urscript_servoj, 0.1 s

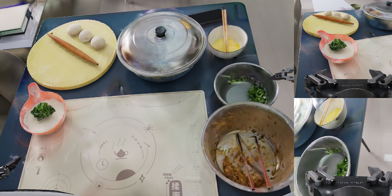R joints -162 -23 93 50 90 -33 -51, 552 -521 100, 44 49 -76, 18 -87 -45, 94. L joints 129 -73 -73 -136 -29 31 32, 296 329 142, 78 -24 -58, -26 -96 5, 102. Camera -7 -197 856, 55 13 -82, 4 -99 -13
servoj([-2.8357, -0.4027, 1.6232, 0.8733, 1.5665, -0.5702, -0.8956]) # right
rq_move(20) # right
servoj([2.2484, -1.2655, -1.2792, -2.3761, -0.5056, 0.5456, 0.5515]) # left
rq_move(0) # left

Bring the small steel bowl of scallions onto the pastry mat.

servoj([-2.8800, -0.4517, 1.6261, 0.8395, 1.6028, -0.5449, -0.8752]) # right
rq_move(126) # right
